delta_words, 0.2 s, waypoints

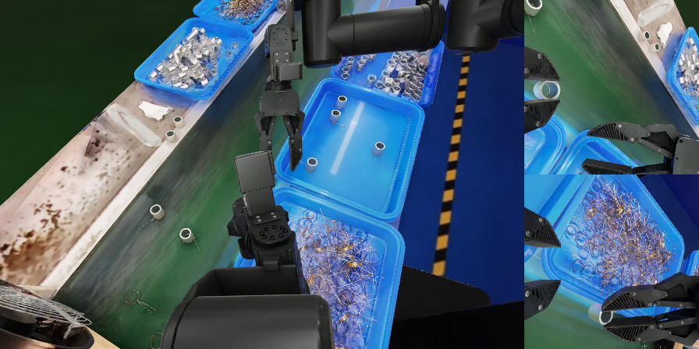R 36 498 322, 6 71 -71, -100 0 -9, 39. L -23 485 231, -18 71 69, 97 0 24, 23. Camera 596, 0 85 52, 100 0 0

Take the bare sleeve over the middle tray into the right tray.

R left 8 up 2 near 2 tipaway 0 open 1 L right 14 up 2 away 9 cw 4 close 10
